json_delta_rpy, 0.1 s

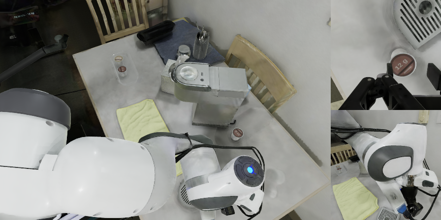R 518 -325 83, 1 -1 -100, 36 93 0, 56. Camera 291 -336 888, 27 44 -86, 86 -51 0

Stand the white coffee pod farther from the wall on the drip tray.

{"arm": {"position": {"x": -0.3, "y": 0.1, "z": -2.9}, "grip": 0.88}}
